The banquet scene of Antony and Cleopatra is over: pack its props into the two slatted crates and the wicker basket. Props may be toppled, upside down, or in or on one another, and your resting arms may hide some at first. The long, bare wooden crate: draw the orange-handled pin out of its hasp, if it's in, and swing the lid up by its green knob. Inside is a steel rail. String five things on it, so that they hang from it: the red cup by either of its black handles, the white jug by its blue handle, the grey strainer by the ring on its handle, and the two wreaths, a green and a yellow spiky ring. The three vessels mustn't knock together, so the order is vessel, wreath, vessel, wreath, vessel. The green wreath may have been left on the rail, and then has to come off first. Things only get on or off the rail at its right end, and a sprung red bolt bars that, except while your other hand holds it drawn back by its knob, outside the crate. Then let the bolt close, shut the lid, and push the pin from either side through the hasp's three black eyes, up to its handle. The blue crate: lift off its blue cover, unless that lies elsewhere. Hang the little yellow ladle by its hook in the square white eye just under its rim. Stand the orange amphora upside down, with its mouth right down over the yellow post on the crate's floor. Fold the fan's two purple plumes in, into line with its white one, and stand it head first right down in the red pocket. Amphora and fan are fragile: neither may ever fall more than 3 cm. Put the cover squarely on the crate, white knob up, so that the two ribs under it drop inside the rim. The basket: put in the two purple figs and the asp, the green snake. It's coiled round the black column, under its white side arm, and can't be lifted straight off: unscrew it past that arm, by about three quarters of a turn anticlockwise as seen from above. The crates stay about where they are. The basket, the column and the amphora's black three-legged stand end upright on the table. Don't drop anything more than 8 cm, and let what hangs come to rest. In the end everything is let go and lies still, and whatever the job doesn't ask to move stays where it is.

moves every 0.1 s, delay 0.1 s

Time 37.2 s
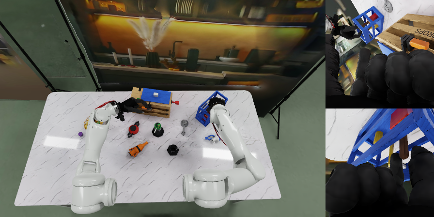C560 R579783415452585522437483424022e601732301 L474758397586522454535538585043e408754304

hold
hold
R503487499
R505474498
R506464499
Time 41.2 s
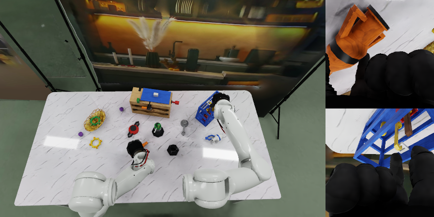C560 R582770414452585522437484424022e605726300 L460815354498600500440498580059e417763265

L500500500501500500460
L500500499500500500462
L500500500500500500462
L500500500500500500462
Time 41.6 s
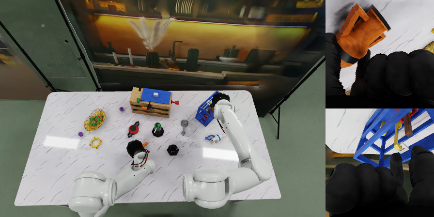C560 R582770414452585522437484424022e605726300 L460815354498600501439498580041e417763265

L500491500
L500482500
L500477501
L500477501e511500488
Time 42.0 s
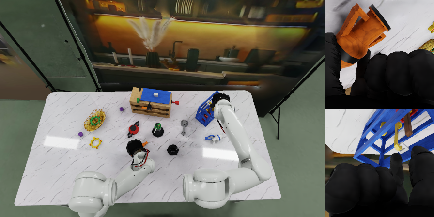C560 R582770414452585522437484424022e605726300 L460811354497600500440498580041e418763264

L501486501e511500489
L501495499
hold
hold
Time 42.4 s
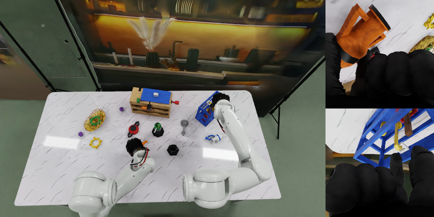C560 R582770414452585522437484424022e605727299 L460806354498600501440498580041e419762262

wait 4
R485497495503499504500 L506490505499505496490
R470493489505497508500 L511479511499510492490
R455489483508495512500 L515463521500516489490
R449487480509494514500 L519455524500520486490
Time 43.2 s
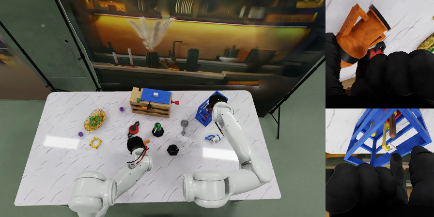C560 R571767410442577525441482421022e605728295 L465800357509600496452508587041e415762266

R446488478509494514506 L518450531502520484490
R446488479509494514506 L516452534501519484490
R445488478509494515505 L512457542502517483490
R445488478509494515500 L510459550502515482490
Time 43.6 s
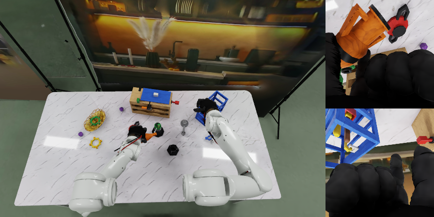C560 R549762401425560528452481414027e603733287 L475782368532594489484517597041e409760277

R445488478509495515500 L514470551501515482490
R444488478509495515500 L523476552500516482490
R451489481508495514500 L534487546498518484490
R458491483506495512500 L542492543498519486490
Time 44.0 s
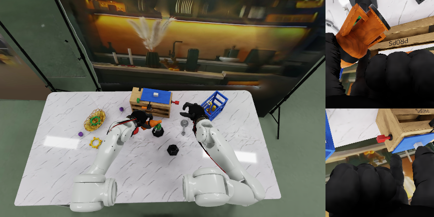C560 R527757393413540529463484409028e598741280 L485773386551583476514519597041e412759293

R478496491503497506500 L537496532498515489490
R492499497 L529498524499511492490
L515500513499506496490
L505500505
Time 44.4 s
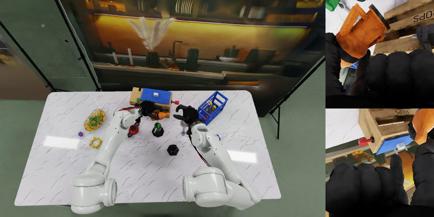C560 R522756390410535527466484407028e595744278 L497772396556576466533518593041e419757306

hold
hold
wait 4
R493503501500500501500
R486506503
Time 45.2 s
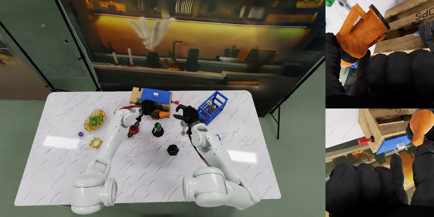C560 R521756391410534528466485407028e594745278 L497772396556576465533518593041e419756307

R480509504499500502500
R478508505
R481507504
R485505504
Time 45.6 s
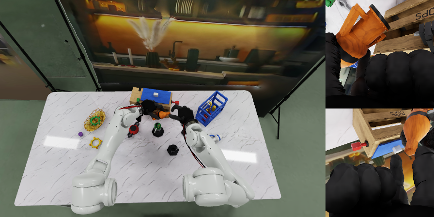C560 R513759392410533527466484407028e590749281 L497772396556576465533518593041e419756307

R492503503
R497501501
R500500500500501501469
R501500500500501501469
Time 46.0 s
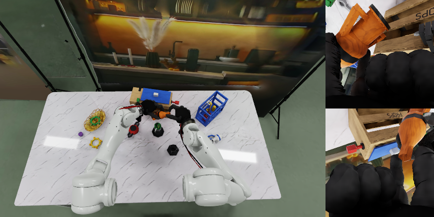C560 R511760393409533527466483407020e588750283 L497772396556576465533518593041e419756307

R501500500500500500491
R501500500500500500491
R501500500500500500491
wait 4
L500500500500500500523
L500500500500500500523
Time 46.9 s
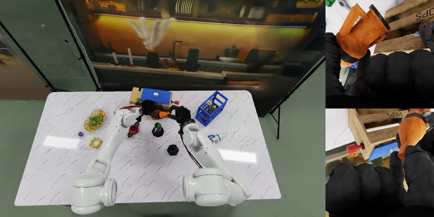C560 R511760393409532528466483407011e588750283 L497772396556575465533518593041e419756307

L500500500500500500520
hold
hold
hold
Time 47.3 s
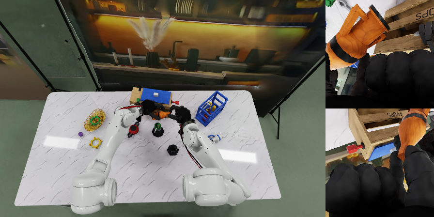C560 R511760393409532528466483407011e588750283 L497772396556575465533518593058e419756307

hold
L493490505
L485480510
L466481502
L451488489
R511495505499501497491 L445507473
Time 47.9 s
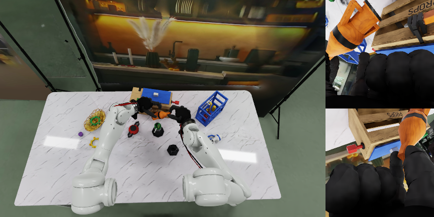C560 R511760393409532528466483407011e589749283 L487765395556575465534518592058e413755304

R522491510498501493491 L447518463
R539481519498501489491 L457521464
R549476524497502486491 L465517471
R556473528497503484491 L480509484e483496480
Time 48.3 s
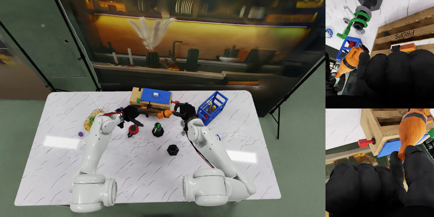C560 R525756398415546526462483409011e595743289 L470771382556575465534517592058e403756291

R555473528497502484491 L492505495e491497493
R556475528497502484491 L499502499
R557476528497503484491 L499501499
R557480528497503484491 L499501500
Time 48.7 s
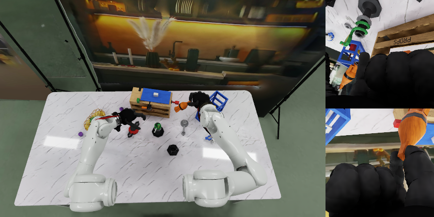C560 R547748409429566525457487411011e603730298 L468772381556575465534517592058e400755288

R556482528497502484491
R557487527496502484491
R558490527496503484491
R557496527495503484491
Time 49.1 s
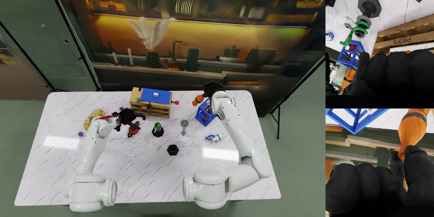C560 R567743418445580523453492412011e604723305 L468772381556575465534518593058e400755288

R556500527495503484491
R552506526495502485491
R550510525495502486491
R531525516497502492491
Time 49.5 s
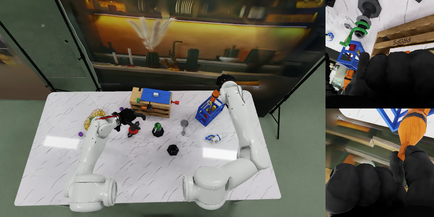C560 R592745430469593517448499414011e602719313 L468772381556575465533518593058e400755288

R512537507499501497491
R501547500
R499549498
R499543498
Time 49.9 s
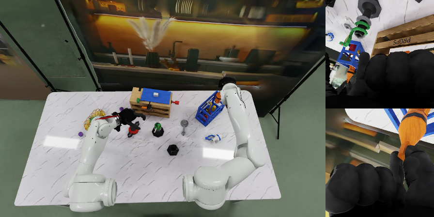C560 R595760432471594518448500415011e600722315 L468772381556575465533518593058e400755288

R499538498
R500522499
R499510499
hold
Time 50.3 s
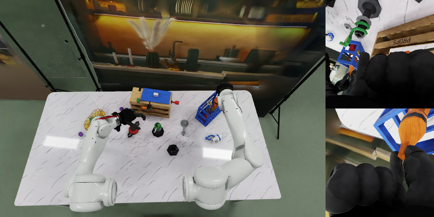C560 R595770432471594517448499415011e598725314 L468772381556575465533518593058e400755288

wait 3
R499504502
R499507503
R499509502
R500509501
